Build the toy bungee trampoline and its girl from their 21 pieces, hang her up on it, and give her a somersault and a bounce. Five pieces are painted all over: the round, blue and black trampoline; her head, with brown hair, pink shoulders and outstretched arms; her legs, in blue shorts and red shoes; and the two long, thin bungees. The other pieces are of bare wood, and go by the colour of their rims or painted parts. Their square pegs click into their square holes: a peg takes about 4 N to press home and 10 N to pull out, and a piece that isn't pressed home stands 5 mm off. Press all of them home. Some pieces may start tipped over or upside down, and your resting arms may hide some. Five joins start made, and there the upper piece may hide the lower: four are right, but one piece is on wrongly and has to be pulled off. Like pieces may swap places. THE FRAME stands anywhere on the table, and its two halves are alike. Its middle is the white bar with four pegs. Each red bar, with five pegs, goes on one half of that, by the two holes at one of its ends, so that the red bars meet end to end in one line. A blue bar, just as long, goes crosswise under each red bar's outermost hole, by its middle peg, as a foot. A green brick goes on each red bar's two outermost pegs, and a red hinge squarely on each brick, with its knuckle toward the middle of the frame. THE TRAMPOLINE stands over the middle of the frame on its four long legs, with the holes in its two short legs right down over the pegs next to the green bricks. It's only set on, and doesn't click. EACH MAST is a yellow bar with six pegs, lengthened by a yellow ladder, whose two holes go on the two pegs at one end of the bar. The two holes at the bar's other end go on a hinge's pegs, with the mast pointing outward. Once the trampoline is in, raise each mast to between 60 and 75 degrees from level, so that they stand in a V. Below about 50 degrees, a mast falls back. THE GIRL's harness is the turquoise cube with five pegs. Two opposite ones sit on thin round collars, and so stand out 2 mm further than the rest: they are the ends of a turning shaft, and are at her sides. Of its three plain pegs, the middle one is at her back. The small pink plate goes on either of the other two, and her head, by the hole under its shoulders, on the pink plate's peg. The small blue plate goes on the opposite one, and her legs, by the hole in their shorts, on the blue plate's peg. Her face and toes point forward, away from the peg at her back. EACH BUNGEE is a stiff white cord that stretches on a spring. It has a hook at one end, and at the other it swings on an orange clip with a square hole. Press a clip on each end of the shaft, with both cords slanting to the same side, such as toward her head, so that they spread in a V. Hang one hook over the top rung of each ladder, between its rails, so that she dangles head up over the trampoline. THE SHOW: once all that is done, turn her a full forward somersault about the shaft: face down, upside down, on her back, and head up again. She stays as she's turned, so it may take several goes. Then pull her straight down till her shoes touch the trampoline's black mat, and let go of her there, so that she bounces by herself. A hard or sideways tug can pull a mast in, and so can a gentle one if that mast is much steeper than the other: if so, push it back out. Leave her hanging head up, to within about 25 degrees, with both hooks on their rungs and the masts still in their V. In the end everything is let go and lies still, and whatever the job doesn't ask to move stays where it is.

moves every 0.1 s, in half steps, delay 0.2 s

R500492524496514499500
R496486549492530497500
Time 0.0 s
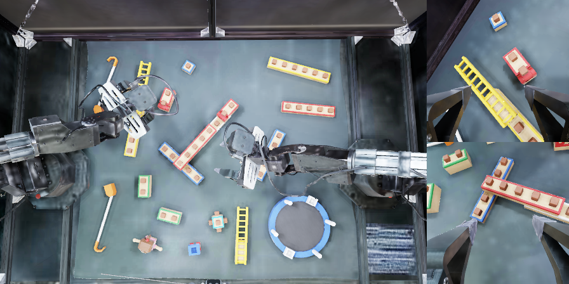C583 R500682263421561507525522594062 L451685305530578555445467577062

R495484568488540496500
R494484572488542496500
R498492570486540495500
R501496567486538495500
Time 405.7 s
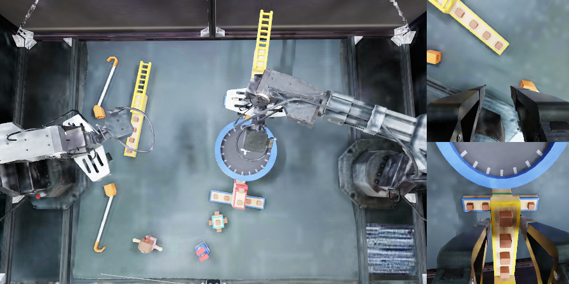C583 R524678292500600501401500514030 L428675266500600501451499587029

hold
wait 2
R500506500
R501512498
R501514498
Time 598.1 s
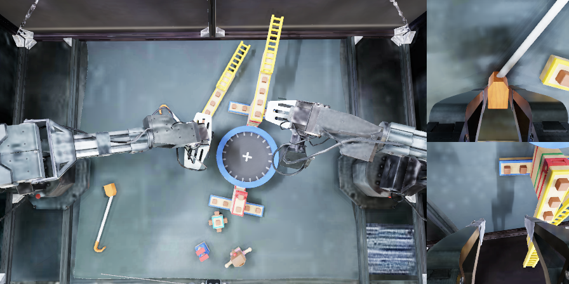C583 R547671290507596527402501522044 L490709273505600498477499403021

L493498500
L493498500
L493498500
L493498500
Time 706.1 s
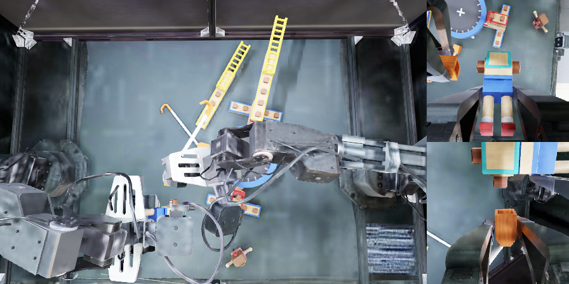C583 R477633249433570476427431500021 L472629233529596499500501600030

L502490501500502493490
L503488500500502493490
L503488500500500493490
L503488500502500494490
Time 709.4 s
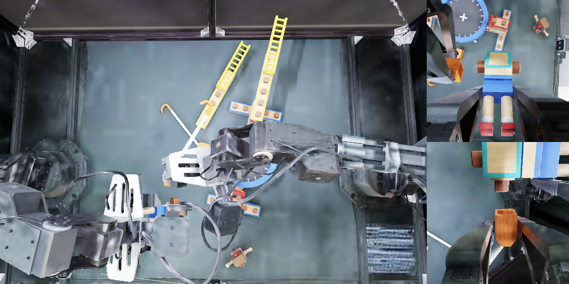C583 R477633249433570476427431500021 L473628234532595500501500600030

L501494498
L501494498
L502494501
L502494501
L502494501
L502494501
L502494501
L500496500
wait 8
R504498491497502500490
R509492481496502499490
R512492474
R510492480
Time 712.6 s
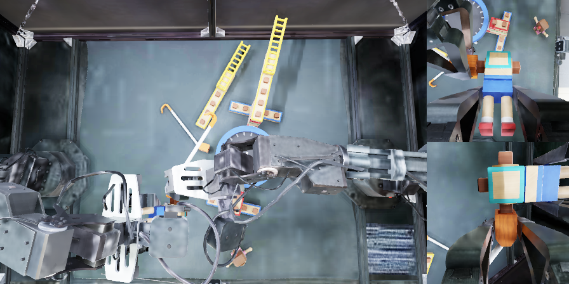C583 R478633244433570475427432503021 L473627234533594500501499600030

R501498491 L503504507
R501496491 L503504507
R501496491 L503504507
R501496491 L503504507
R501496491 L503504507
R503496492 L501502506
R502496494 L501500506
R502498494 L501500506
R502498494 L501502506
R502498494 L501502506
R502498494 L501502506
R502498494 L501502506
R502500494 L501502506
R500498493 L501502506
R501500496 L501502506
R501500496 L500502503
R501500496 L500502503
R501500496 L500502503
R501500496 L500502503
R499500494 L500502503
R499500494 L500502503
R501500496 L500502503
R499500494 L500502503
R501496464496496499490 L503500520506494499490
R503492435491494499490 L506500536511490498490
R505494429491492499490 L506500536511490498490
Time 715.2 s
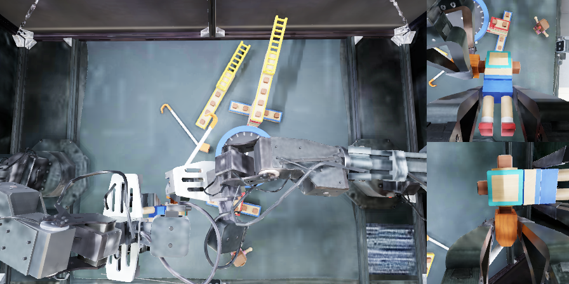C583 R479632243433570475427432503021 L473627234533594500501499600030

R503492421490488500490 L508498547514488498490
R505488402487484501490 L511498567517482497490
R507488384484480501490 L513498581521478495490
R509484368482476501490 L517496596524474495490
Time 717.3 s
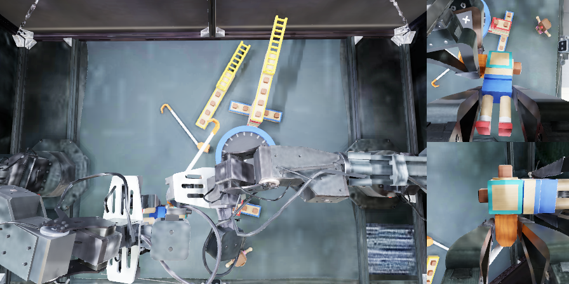C583 R479633241434571475426433506021 L473627234533594502501497600030

R497494498 L498500496
R498494496 L498500496
R498494496 L498500496
R497494498 L498500496
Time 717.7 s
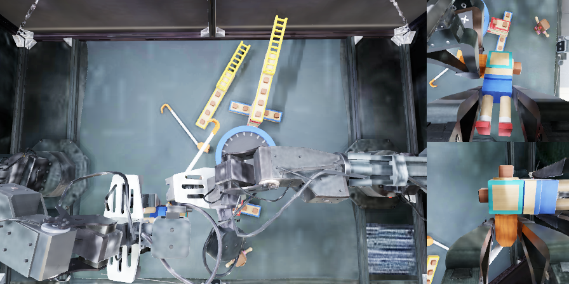C583 R479633241434571476426433505021 L473627234533594501501499600030

R497492498 L498500496
R497494498 L498500496
R497494498 L498500496
R497494498
R497494498
R497494500
R496494499
R496494499500500503514
R496494499500500503514
R497494500500500503511
R497496510
R497496510
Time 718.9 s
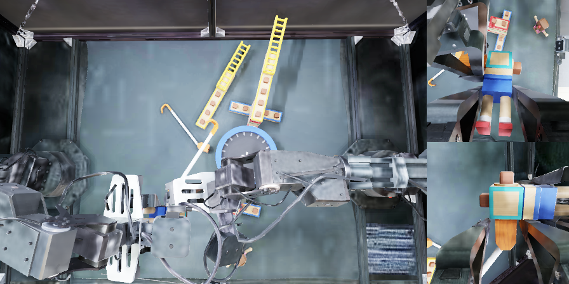C583 R479633239434571475426433504033 L473627234532595500501499600030

R497498510
R497498510
R521474518
R544450527
R539456528
R518482526
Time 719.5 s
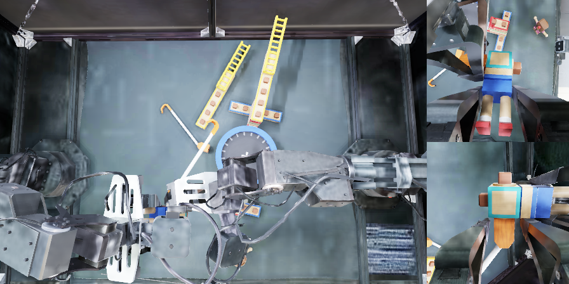C583 R481630239434570475427432504033 L473627234533595500501499600030

R502500521
R499506522
R498506523
R496506522
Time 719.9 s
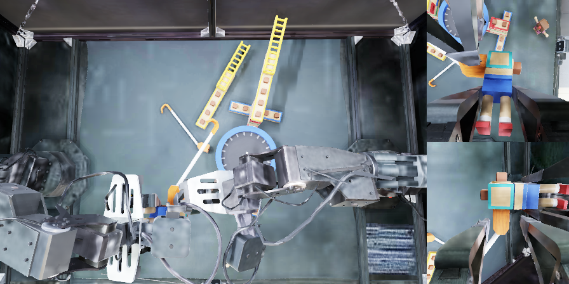C583 R485625239433570474427432503033 L473627234533595501501499600030

R496506522
R498504523
R498504523
R498506523
R527496524505502494500
R554486527505500489500
R563484529505500489500
R561512512509500481500
R558542495512498474500
R552554483510496473500
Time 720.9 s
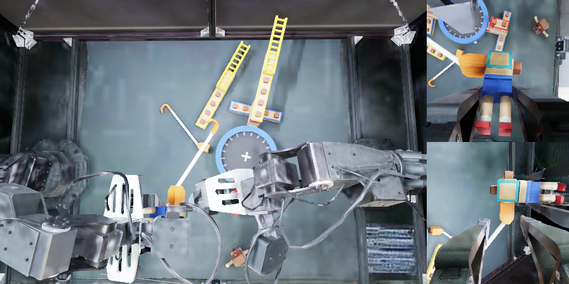C583 R493621240436573474425434500033 L473627234532595500501499600030

R547564472513494472500
R543570472514496471500
R539568474516496472500
R537572473517496473508
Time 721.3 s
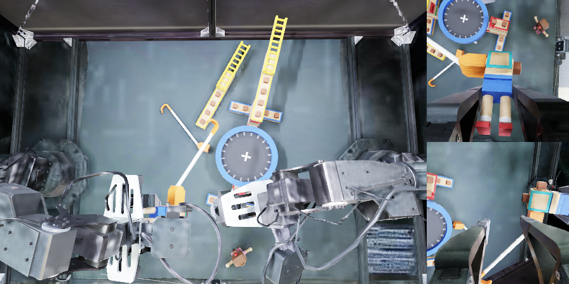C583 R502628235448582477417445493033 L473627234532595500501499600030

R537578473520496472508
R532574476519496474505
R532576476522496474505
R530582475526496474505
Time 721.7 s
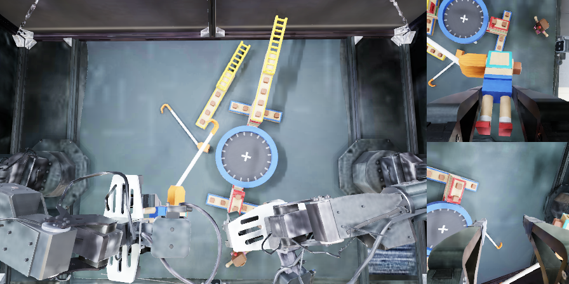C583 R509635228458589482411456486040 L473627234532595500501499600030

R528576478524496478500
R526578477525494479505
R528582478530494480500
R525572483527496483500
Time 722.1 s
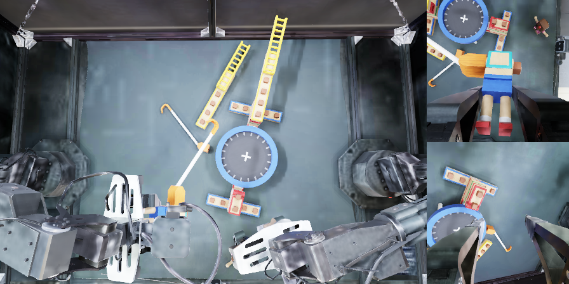C583 R515646220470595492408469476046 L473627234532595500501499600030

R525572479529494484500
R524578478533492485500
R519566484529494487500
R517566480533492489508
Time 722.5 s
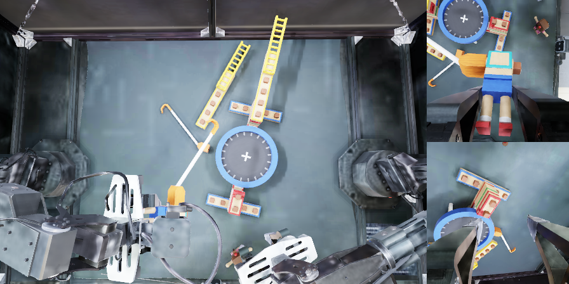C583 R519654215476597502408478469050 L473627234532595500501499600030

R515570479536490491508
R513562485530492492505
R508560479530490497500
R503566475533490499500
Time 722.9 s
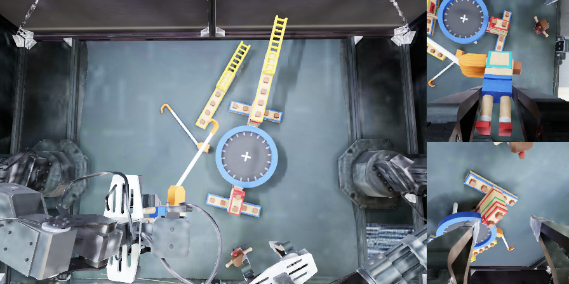C583 R523663208479596517409487460057 L473627234532595500501499600030

R503560482530492497500
R496558475527490500500
R483560473526490502500
R480558470525490503500
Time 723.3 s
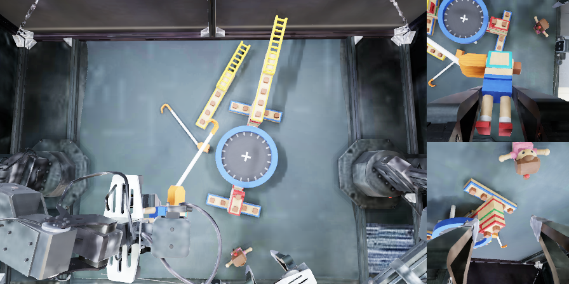C583 R525672200477593530413494451058 L473627234532595500501499600030

R483540483518494503500
R477534491513498502500
R471532496509500501500
R471532499509500501500
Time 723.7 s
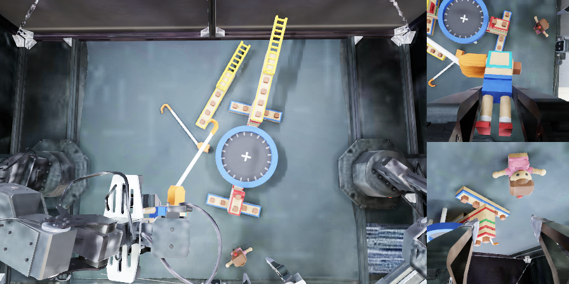C583 R523679194474589537416498446058 L473627234532595500501499600030

R474528501509500501500
R476524502507500500500
R480520503507500500500
R482518504507500500500
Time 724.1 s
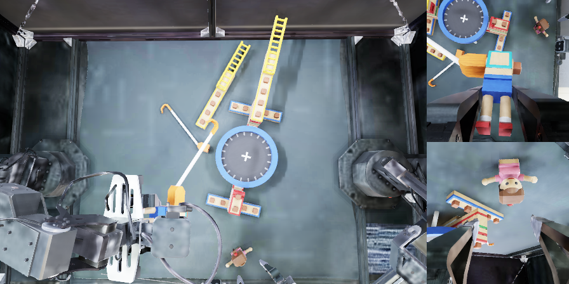C583 R520684191473588539416499445058 L473627234532595500501499600030

R482520504507500500500
R481518506507500500500
R484516505507500500500
R487512511
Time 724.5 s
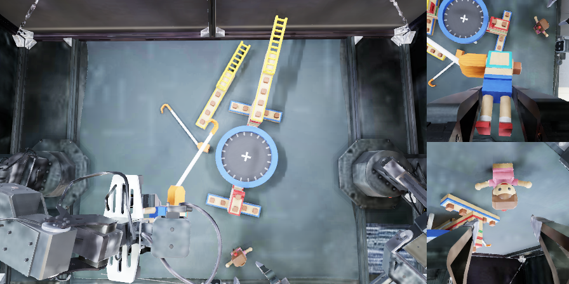C583 R518686190472587540417499445058 L473627234532595500501499600030

R492508511
R492508514
R492508514
R492508514
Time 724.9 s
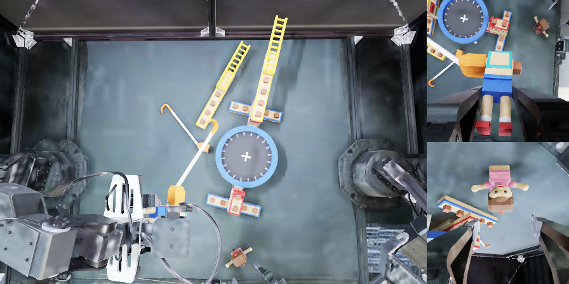C583 R517687189472587540417499444058 L473627234532595500501499600030

R492508514
R492508514
R493506513
R493506513
R493504513
R495504511
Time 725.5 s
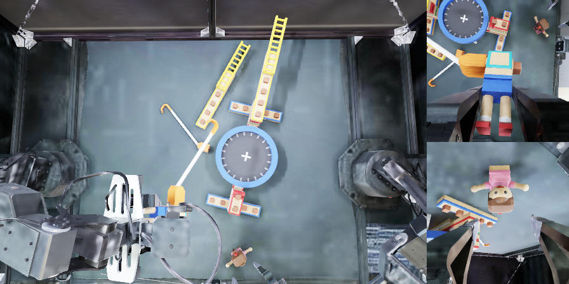C583 R517687189472587541417499444058 L473627234532595500501499600030

R496504509
R495504511
R495504511
R495504511
R497502508
R497502508
R498502506
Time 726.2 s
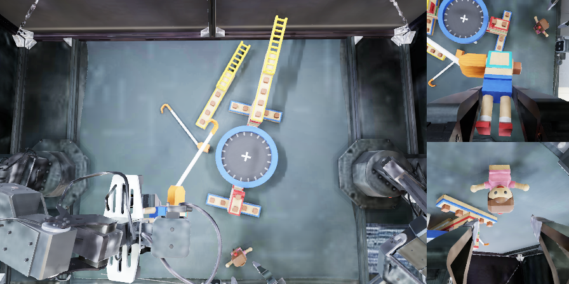C583 R516688190471586542417500444058 L473627234532595500501499600030

R499500504
hold
R497518510
R495530514500502500500
R494536518
R497528515
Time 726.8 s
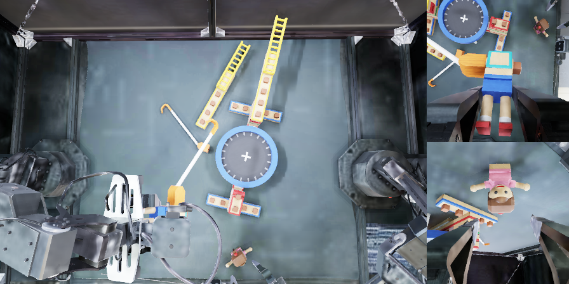C583 R516689191472586542417500444058 L473627234532595500501499600030

R496524512
R497522510
R498522513
R498522513
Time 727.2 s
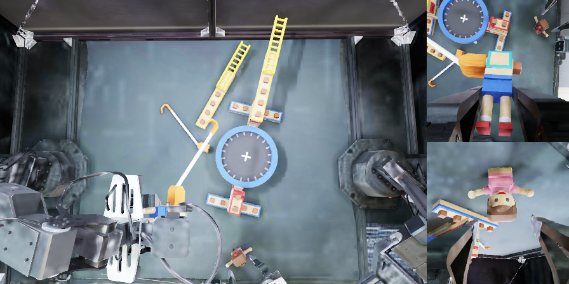C583 R515693192472586542417500445058 L473627234532595500501499600030

R497520510
R497520510
R497518510
R501512508
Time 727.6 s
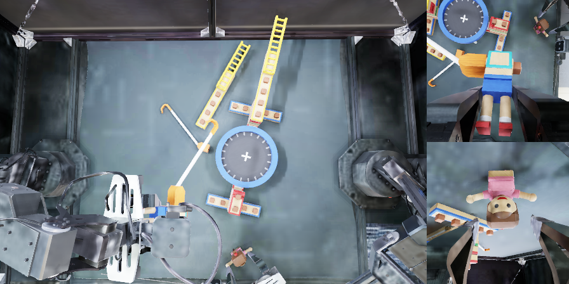C583 R514696194472586542417500445058 L473627234532595500501499600030

R503508507
R502506504
R502506504
R502506504
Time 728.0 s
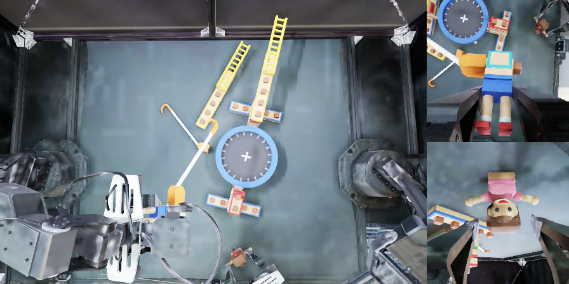C583 R513697194472586542417500445058 L473627234532595500501499600030

R502504504
R502504504
R502504504
R502502504
R500502503500502500460
R502500501500502500460
R502500501500500500460
R500500500500500500466
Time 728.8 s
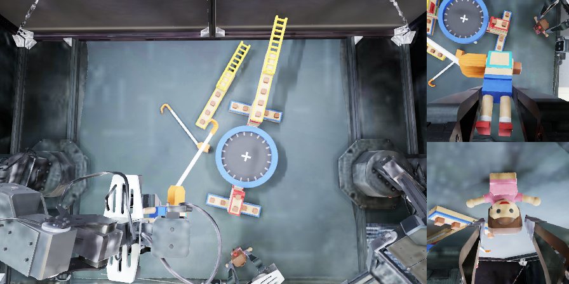C583 R514698195472586542416500445039 L473627234532595500501499600030

R500500500500500500466
R502500501500500500466
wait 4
R527488500500502497490
R556476498501502496490
R565468495
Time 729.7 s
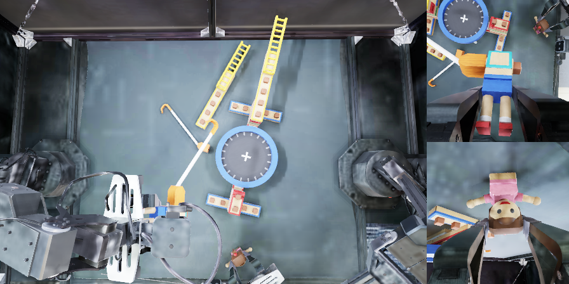C583 R514698195472586543416500445035 L473627234532595500501499600030

R569468503501500491490
R573474519502502487490
R575478532503504485490
R551482522501502491490
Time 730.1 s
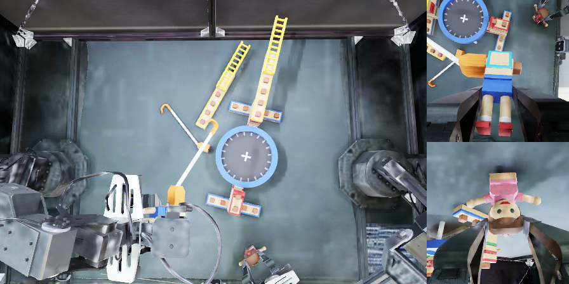C583 R524695197477586545415505447035 L473627234532595500501499600030

R546488529501504486490
R550492544501506478490
R556490558502508474490
R552492568501510471490
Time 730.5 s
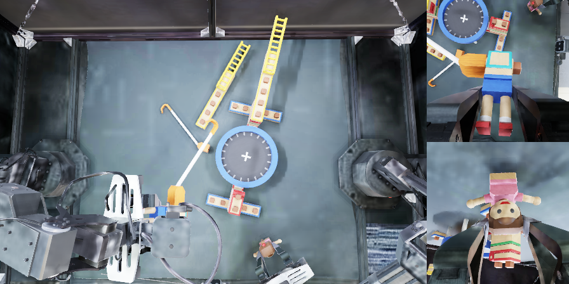C583 R534694203486587547414513450035 L473627234532595500501499600030

R552494568500510470490
R543496556498510472490
R545496557495512469490
R551496559493514465490
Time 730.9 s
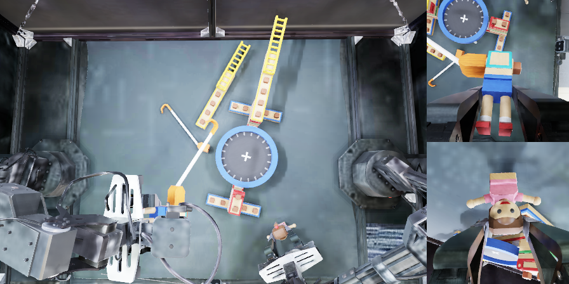C583 R542693213502587548415527455035 L473627234532595500501499600030

R535494543493510475490
R535494540490510473490
R541494542486512468490
R544494545481518464490
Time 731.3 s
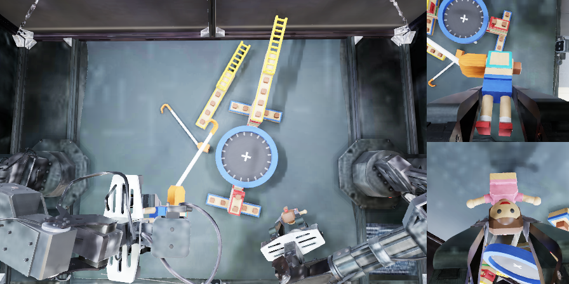C583 R549693224523587545418542461035 L473627234532595500501499600030

R543492543477520466490
R539492535472518467490
R533490526470518470490
R525488520467520474490
